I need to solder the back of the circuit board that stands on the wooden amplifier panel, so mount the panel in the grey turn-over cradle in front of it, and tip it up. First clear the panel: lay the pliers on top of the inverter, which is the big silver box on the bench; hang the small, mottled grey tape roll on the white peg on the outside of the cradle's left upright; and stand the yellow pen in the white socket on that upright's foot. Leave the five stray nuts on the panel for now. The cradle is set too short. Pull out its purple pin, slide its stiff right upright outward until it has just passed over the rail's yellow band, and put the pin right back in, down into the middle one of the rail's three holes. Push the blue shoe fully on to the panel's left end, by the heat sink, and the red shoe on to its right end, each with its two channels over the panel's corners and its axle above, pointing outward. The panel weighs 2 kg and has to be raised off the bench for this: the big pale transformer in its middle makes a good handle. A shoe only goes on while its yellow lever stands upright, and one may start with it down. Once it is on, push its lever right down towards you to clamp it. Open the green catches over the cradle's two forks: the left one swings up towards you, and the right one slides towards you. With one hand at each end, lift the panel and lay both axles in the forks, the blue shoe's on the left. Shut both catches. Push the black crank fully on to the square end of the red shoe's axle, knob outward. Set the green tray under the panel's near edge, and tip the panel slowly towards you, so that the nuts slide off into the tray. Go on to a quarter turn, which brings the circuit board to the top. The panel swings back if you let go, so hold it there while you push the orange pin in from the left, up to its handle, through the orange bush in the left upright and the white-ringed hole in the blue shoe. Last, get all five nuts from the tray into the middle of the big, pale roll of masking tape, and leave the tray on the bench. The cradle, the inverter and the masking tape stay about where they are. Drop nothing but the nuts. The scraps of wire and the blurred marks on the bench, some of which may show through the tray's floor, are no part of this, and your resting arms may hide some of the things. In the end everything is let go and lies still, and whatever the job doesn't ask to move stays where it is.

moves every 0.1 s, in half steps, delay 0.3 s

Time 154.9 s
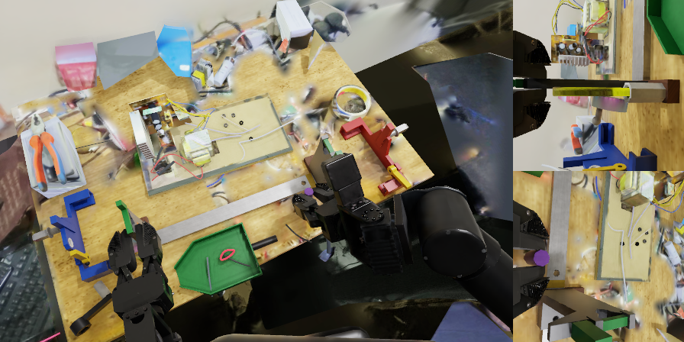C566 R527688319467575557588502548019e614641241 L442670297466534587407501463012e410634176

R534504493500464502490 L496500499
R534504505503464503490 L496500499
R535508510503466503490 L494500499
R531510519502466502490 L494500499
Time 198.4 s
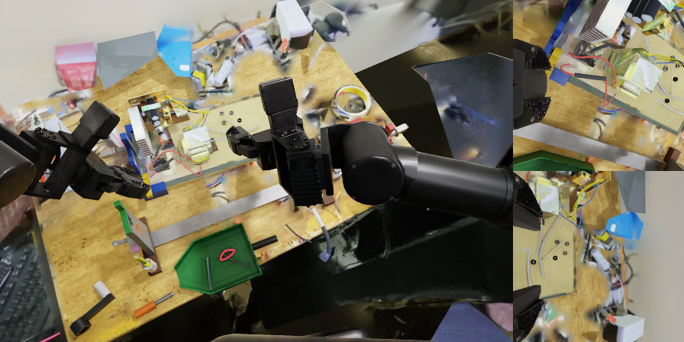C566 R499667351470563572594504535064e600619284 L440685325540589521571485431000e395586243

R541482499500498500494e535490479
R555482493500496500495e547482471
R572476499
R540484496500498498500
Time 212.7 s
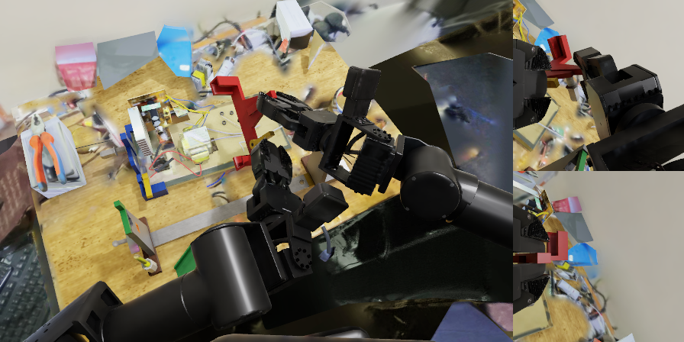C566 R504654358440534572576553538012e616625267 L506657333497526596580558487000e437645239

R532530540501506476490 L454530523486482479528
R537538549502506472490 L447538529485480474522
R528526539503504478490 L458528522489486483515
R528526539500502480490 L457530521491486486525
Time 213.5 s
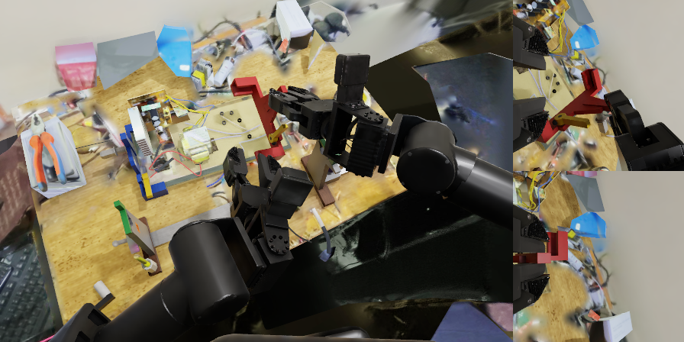C566 R512664368452547573587533536012e613622273 L495665334489540591593537495038e436649231

R539534547499502477490 L447536527490482481515e491496502
R535532544499502477490 L449536528492480482520e490494506
R533532544499502475490e469500522 L442536530491478484516
R530528539499502477490e471500520 L449532528493480486512
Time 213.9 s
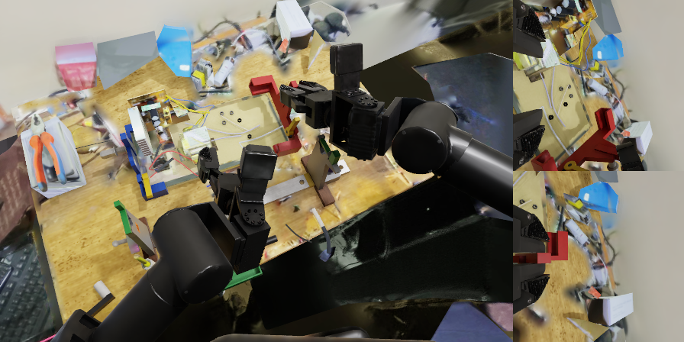C566 R519671377461555574592518535012e609620277 L485672340483548586597525505064e437649230

R524518530497502485490 L458526524493482486505
R520510523499502487490 L467526519493484486500
R515508516500502490490 L470520518494486489500
R512506513500502492490 L477516513496488491500e493492513
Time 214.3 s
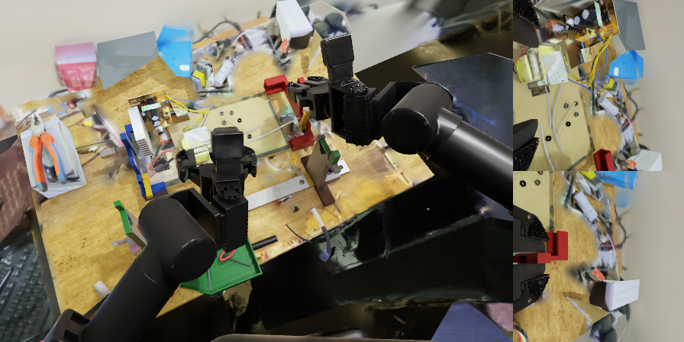C566 R525678384470562573594505535012e604620281 L475679346478555581597515517082e436649231

R512506513500502492490 L481512510497490493500e489490512
R508502510 L484508509497492495500
R505500505 L487508505497492495500
R505500503 L488506508499492496500
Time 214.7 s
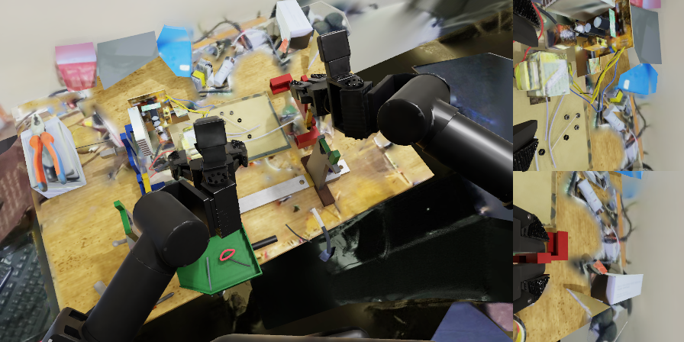C566 R527680386474564572594499534012e602619283 L470683349475560576596508526082e437648233

R505500503 L488506508499492496500
R503498503 L489506506499494496500e490492510
L489506506497494495500e485490511
L489504506498494498500
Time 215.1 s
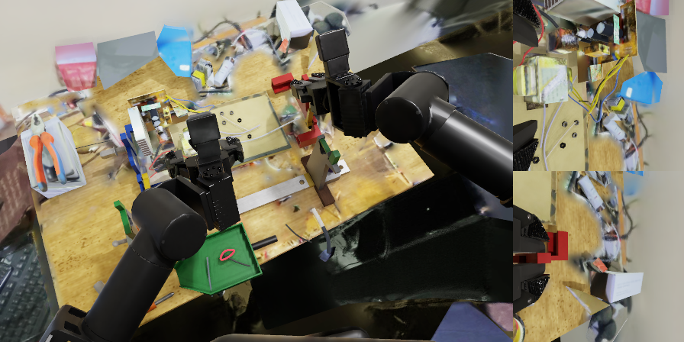C566 R527680387475564573594498534012e601618284 L467685350473562574595505531082e437648234

L495502503
hold
hold
hold
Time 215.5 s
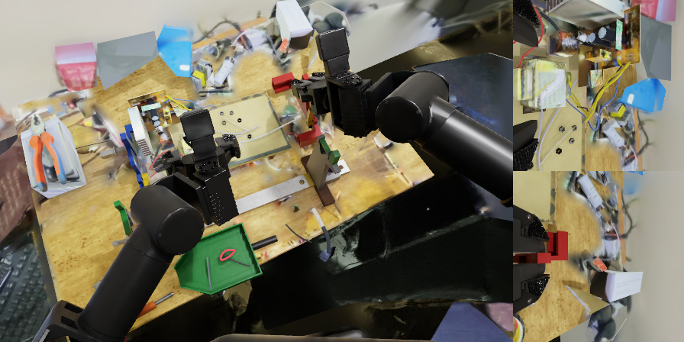C566 R527680387476564573594497534012e601618284 L466686351472563572594503534082e437647235

L492516517
L487530532
L483534541
L482532543e499480533
L488520528e492482527
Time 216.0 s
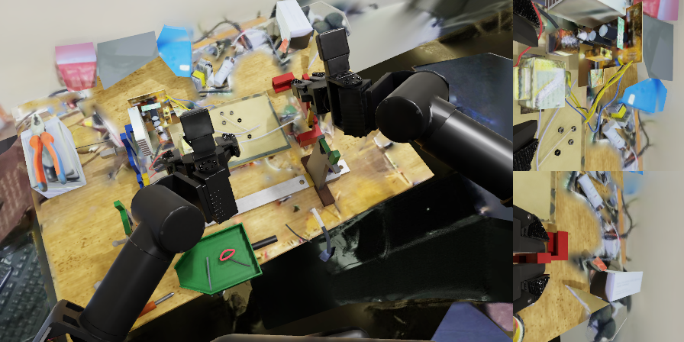C566 R527680387476564573594497534012e601618284 L465688353472563572594502534082e437646236

L489516524
L493518525
L491518525
L495508515
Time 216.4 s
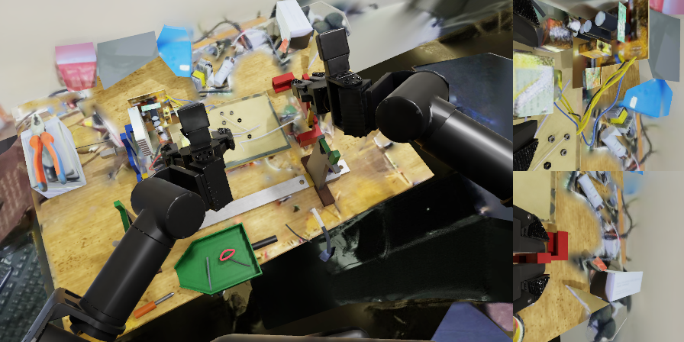C566 R527680387476564573594497534012e601618284 L462694360472563572594503535082e437644241

L497502505498500500460e492490510
L500498502500502500460e490492508
L495496503500500502460
L498498502500500500460
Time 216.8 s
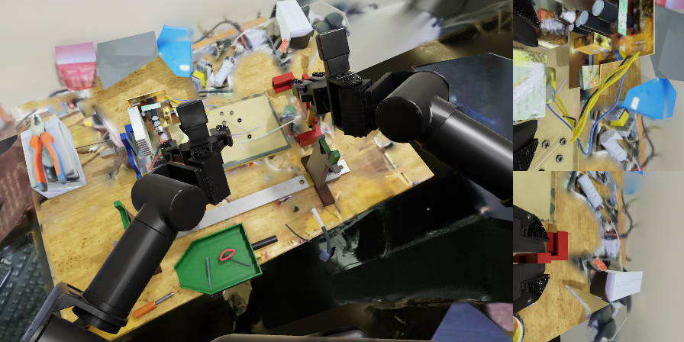C566 R527680387476564573594497534012e601618284 L461697363472564572594503535080e439642244

L498498502500500500460
L498498502500500500460
L498492502
L498484502503500497490
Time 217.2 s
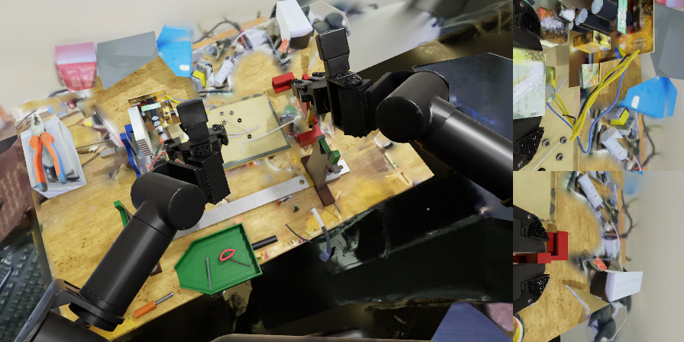C566 R527680387476564573594497534012e601618284 L461697364472564572594503534065e438642244

L496476501503500495490
L497470505503498495490
L498466510506498493490
L497460512508498493490e479488504
L499462514507498495490e482488506
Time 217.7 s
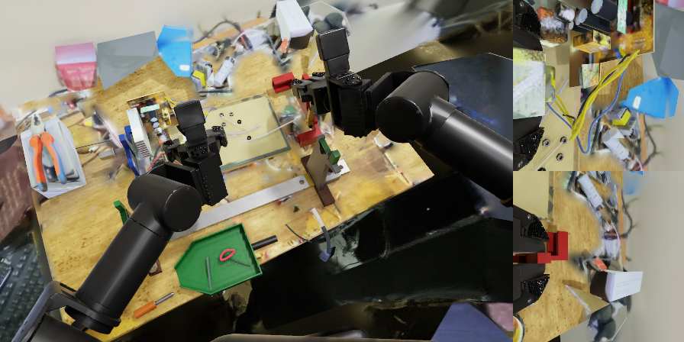C566 R527680387476564573594497534012e601618284 L461697362473565571594502534065e436642244

L500466518509500498490
L502466521509500498490
L502466519509500498490
L502466519509500498490
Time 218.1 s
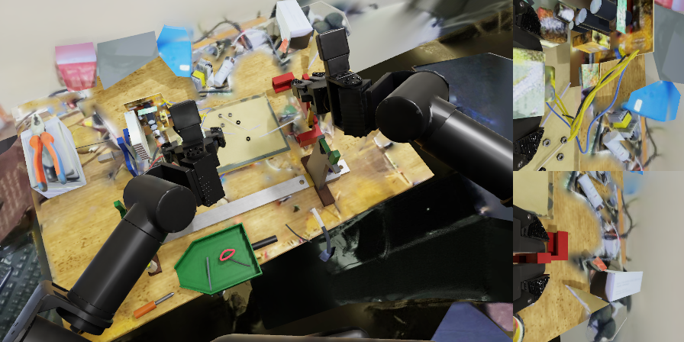C566 R527680387476564573594497534012e601618284 L460696361475566571594500534065e434641243

L502464519507498497490
L502464521507498497490
L502466521509500498490
L502466521509500498490
L502466521509500498490
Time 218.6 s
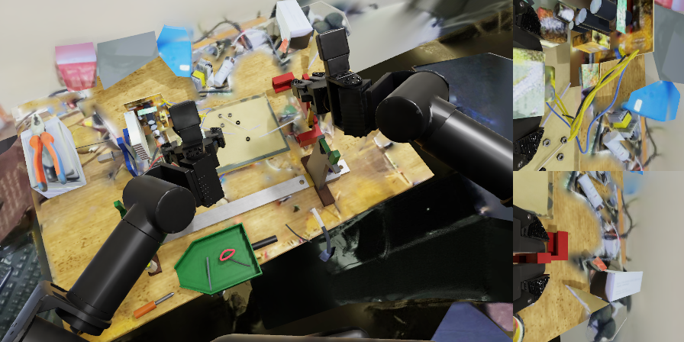C566 R527680387476564573594497534012e601618284 L460696361475566571594500534065e433641243

L502464521509498498490
L502464521509498498490
L502466521509498498490
L502466521509498498490
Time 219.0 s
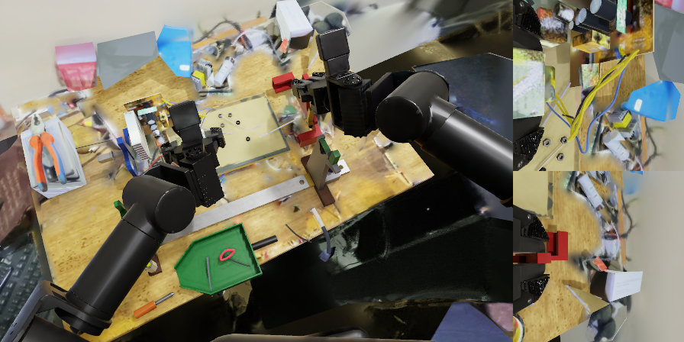C566 R527680387476564573594497534012e601618284 L460696361475566571594499534065e433641243

L502466521509498498490
L502466519509500498490
L502466519509500498490
L502466521507498497490
L502466521507498497490
L502464521509500498490
L502462519509500498490
L502460519509500498490
L502458519509498498490
L502458521509498498490
L503458523509498498490
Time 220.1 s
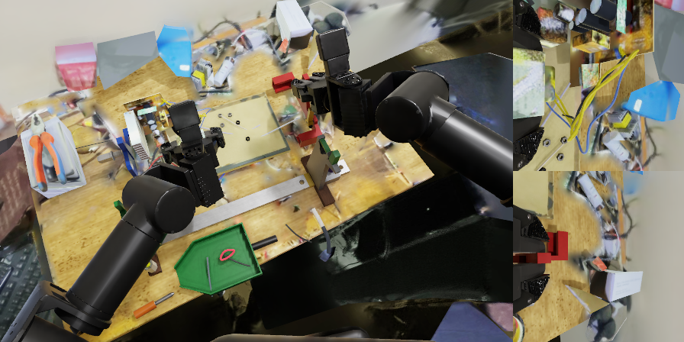C566 R527680387476564573594497534012e601618284 L460696361475566571594499534065e433641243

L503458523509500498490
L503460523509500498490
L501458525509500498490
L501458525509498498490
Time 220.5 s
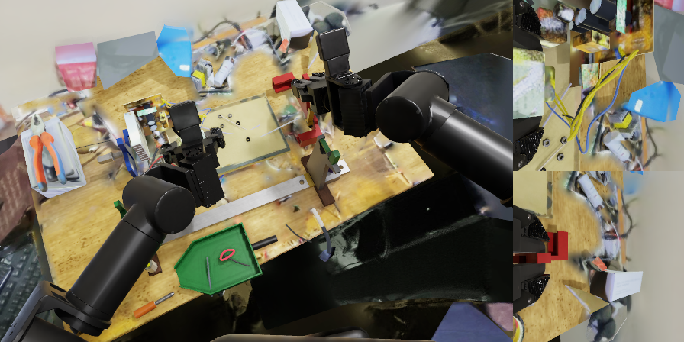C566 R527680387476564573594497534012e601618284 L460696360475566570594500534065e433641243

L501458525509498498490
L501460525509498498490
L501460525511500498490
L501460525511500498490
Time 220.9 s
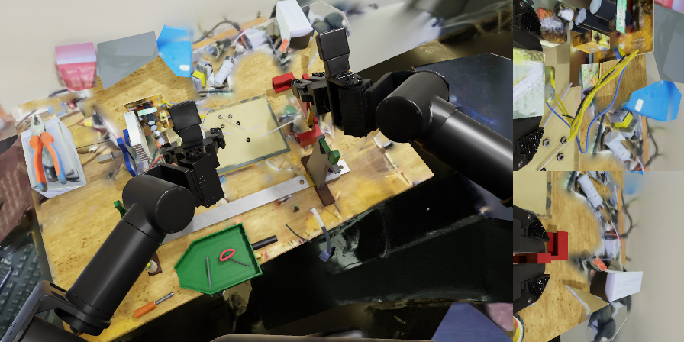C566 R527680387476564573594497534012e601618284 L460696360475567570594500534065e433641243

L501460523509498498490
L501460523509498498490
L501460523509498498490
L499460524509498498490
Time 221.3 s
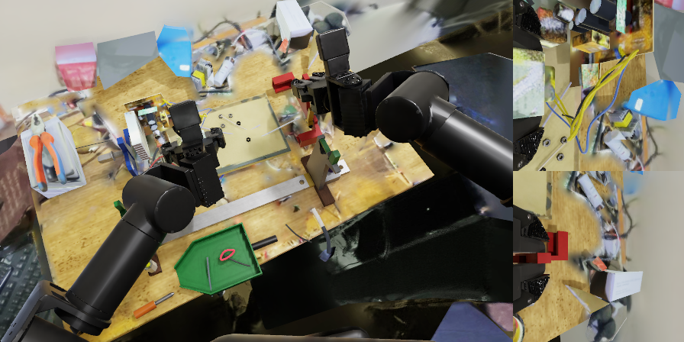C566 R527680387476564573594497534012e601618284 L460696360475566570594500534065e433641243

L499460524509498498490
L499460524511498498490
L499460522511498498490
L499460522509500498490
L501460523509500498490
L501460523509498498490
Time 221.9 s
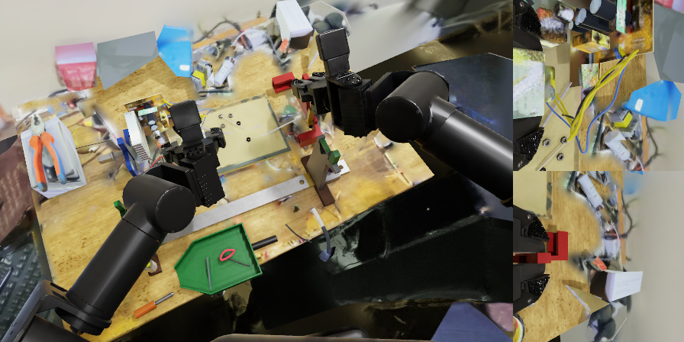C566 R527680387476564573594497534012e601618284 L460696360475566570594500534065e433641243

L501458525509498498490
L501456525509498498490
L501454525511498498490
L501452525511498498490
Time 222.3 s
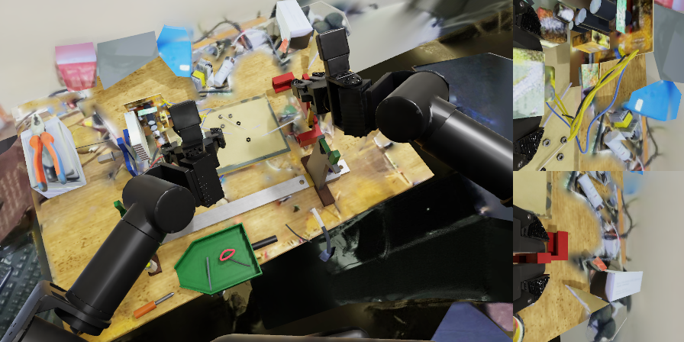C566 R527680387476564573594497534012e601618284 L460696360475567570594500534065e433641243

L501452525511498498490
L501454525511500498490
L501456525511500498490
L501456525509498498490
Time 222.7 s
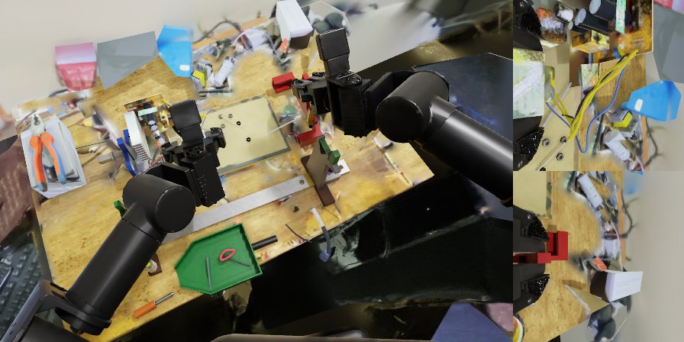C566 R527680387476564573594497534012e601618284 L460696360475567570594500534065e433641243

L501456525509498498490
L501456525511498498490
L499456524511500498490
L499456524511500498490
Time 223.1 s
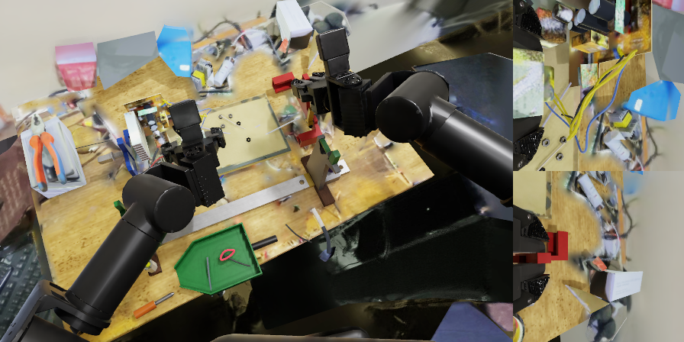C566 R527680387476564573594497534012e601618284 L460695360475567570594500534065e433641243

L499456524511498498490
L501458525511498498490
L503458525511498498490
L501458525509498498490
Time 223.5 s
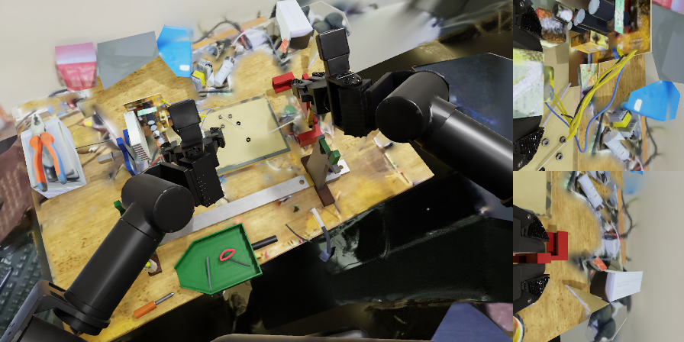C566 R527680387476564573594497534012e601618284 L460695360475567570594500534065e433641243

L501458525509498498490
L499458524511498498490
L499458524511498498490
L499458524511498498490
L499458524509498498490
L499458524509498498490
L499458524511498498490
L499458524511498498490
L499458524511498498490
L499458524511500498490
L499458524511500498490
L499458522509498498490
L501458523509498498490
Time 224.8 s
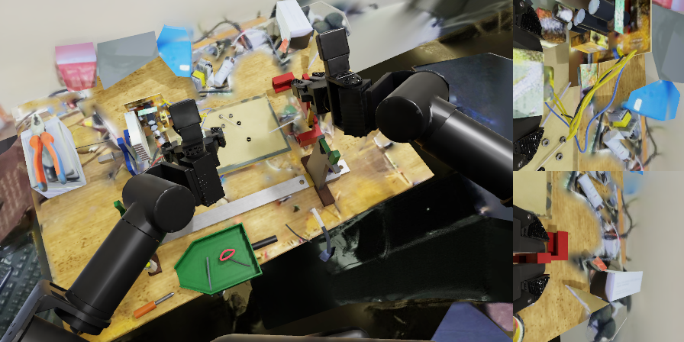C566 R527680387476564573594497534012e601618284 L460695360475567570594499534065e433641243

L501458523509498498490
L503458525511498498490
L503458525511500498490
L501458525511500498490
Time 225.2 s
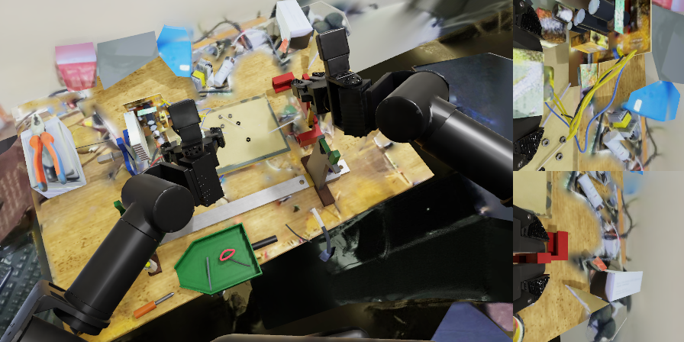C566 R527680387476564573594497534012e601618284 L460695360475567570594500534065e433641243

L499458524509498498490
L499458522509498498490
L501458523509498498490
L501458525511498498490
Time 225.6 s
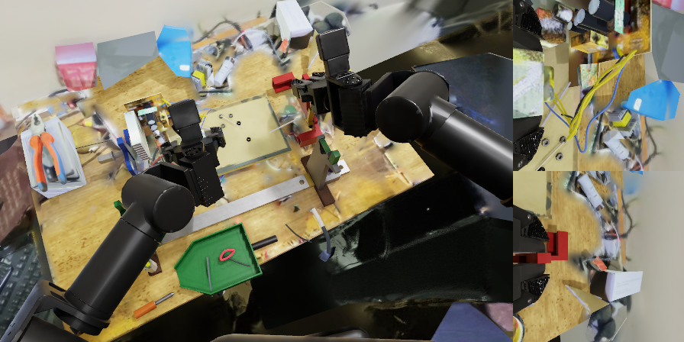C566 R527680387476564573594497534012e601618284 L460695360475567570594499534065e433641243

L501458525511498498490
L501458525511498498490
L499458524511498498490
L499458524511498498490
L500464520508500500490
L500464520506500499490
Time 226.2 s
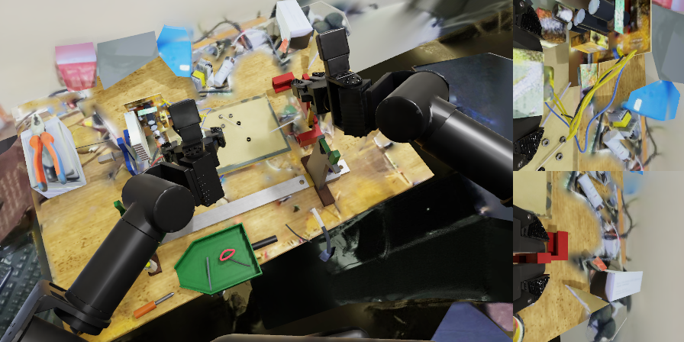C566 R527680387476564573594497534012e601618284 L460695360475566570594499534065e433641243

L500464520506500499490
L500466520508500500490
L498466518508498500490
L498468518508498500490
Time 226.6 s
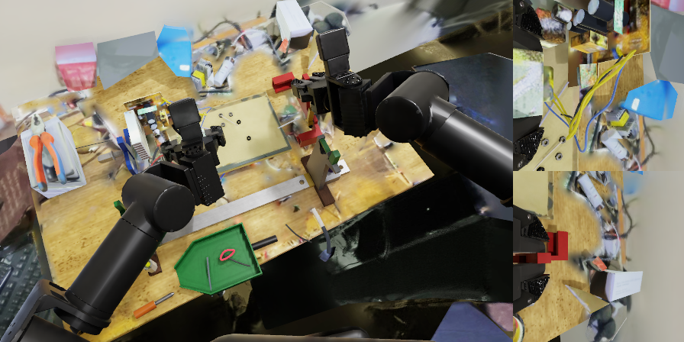C566 R527680387476564573594497534012e601618284 L460694361475566571594499534065e433641243

L501468516507498497490
L501470516507500497490
L501470516507500497490
L501470516506500499490
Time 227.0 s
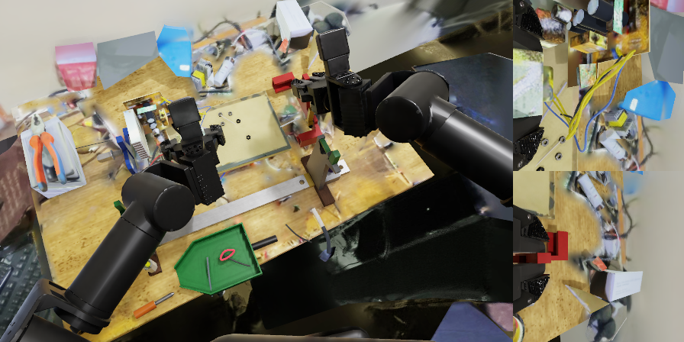C566 R527680387476564573594497534012e601618284 L460694361475566571594499534065e433640243

L501470516506498499490
L501468516506498499490
L501468516506500499490
L498470518506500499490
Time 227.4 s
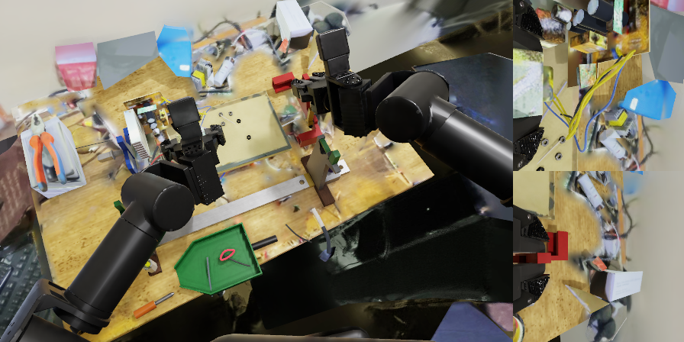C566 R527680387476564573594497534012e601618284 L460694361475566571594499534065e433640243

L498470518508500500490
L498468518509498498490
L496468518506498499490
L497470516506498499490
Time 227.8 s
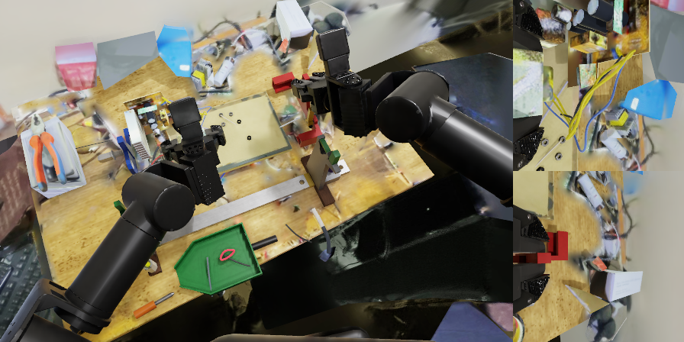C566 R527680387476564573594497534012e601618284 L461694361475566571594499534065e433640244

L499470516506500499490
L500468518507500497490
L500468518507498497490
L498468518508498500490
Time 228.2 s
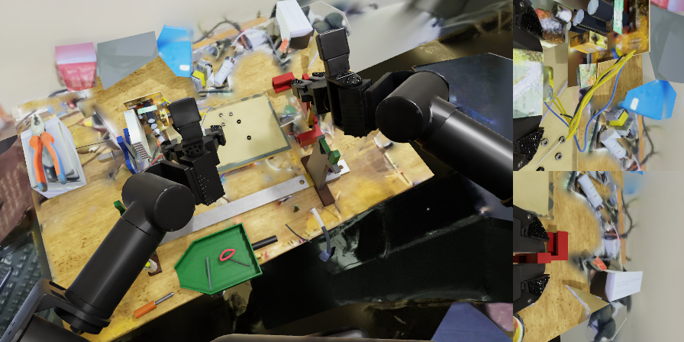C566 R527680387476564573594497534012e601618284 L460694361475566571594499534065e433640243

L498468518508498500490
L498468518506500499490
L499470516506500499490
L499470516506500499490
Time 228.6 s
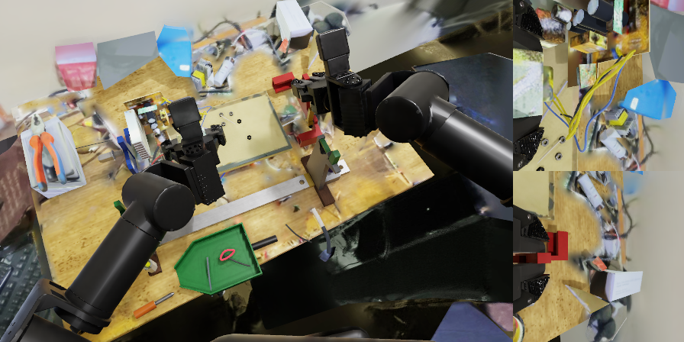C566 R527680387476564573594497534012e601618284 L460694361475566571594499534065e433640243

L498468518508498500490
L500468518508498500490
L500468518507500497490
L501472516507500497490
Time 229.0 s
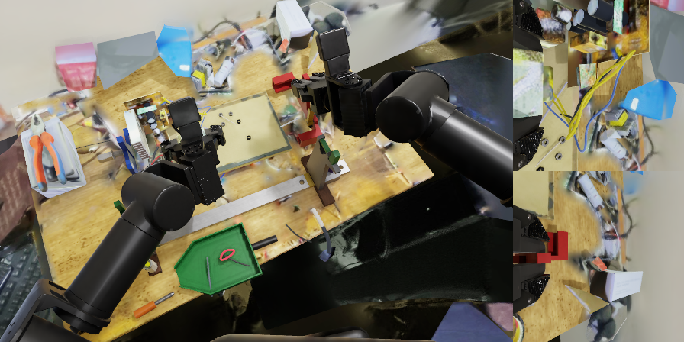C566 R527680387476564573594497534012e601618284 L460694361475566571594499534065e433640243

L499470516506500499490
L499468516508498500490
L499468516508498500490
L499470516506498499490
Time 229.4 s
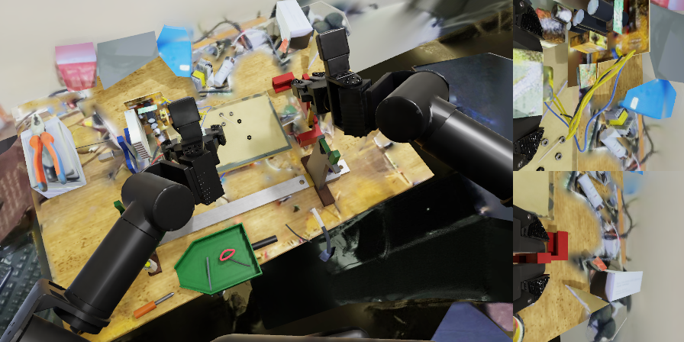C566 R527680387476564573594497534012e601618284 L461694361476566571594499534065e433640243

L501470516506500499490
L501470516506500499490
L501470516506500499490
L500470518506500499490
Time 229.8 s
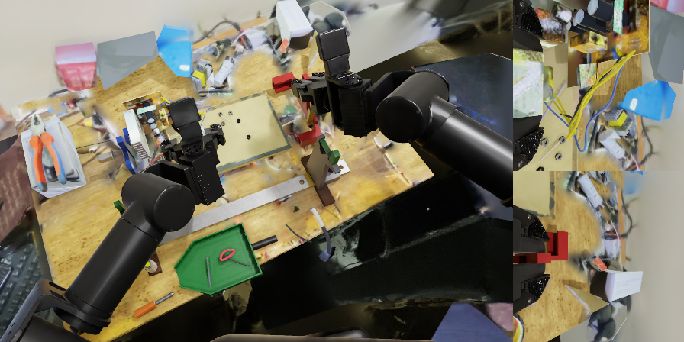C566 R527680387476564573594497534012e601618284 L460694361475566571594499534065e433641243

L500470518506500499490
L498468518506498499490
L499470516506498499490
L499470516506500499490
L498470518506500499490
L498470518506500499490
L500470518507498497490
L501468516507498497490
L499466516506498499490
L498464518508498500490
L500462518509500498490
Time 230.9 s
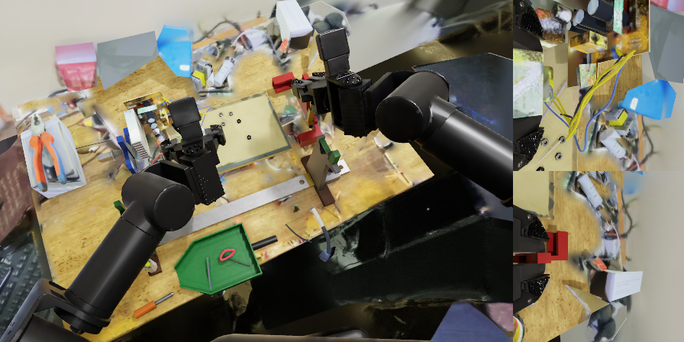C566 R527680387476564573594497534012e601618284 L461694361475566571594499534065e433640244

L500462518509500498490
L498466518506500499490
L499468516506498499490
L498468518506498499490
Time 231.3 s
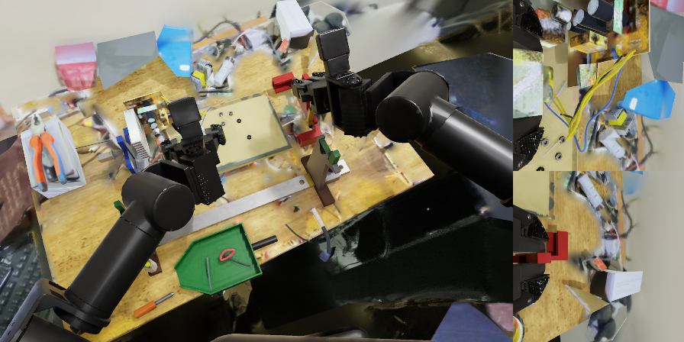C566 R527680387476564573594497534012e601618284 L461693361475566571594499534065e433640243

L498468518506498499490
L498468518509500498490
L496468518509500498490
L496468518506498499490
